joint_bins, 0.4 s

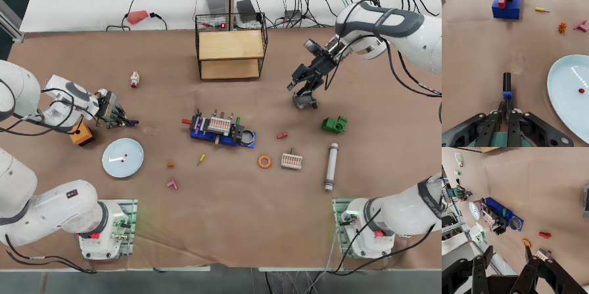R joints 12 15 0 -116 45 106 -19, 462 -244 222, -38 61 -70, 1 -75 -66, 60. L joints 28 24 -19 -137 -41 142 144, 436 497 15, -8 -54 -84, -99 12 2, 10. Camera -57 34 1055, 33 2 -94, -1 -100 -2

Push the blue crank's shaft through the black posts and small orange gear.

129 127 129 127 131 128 130 200 128 122 128 126 129 124 126 0
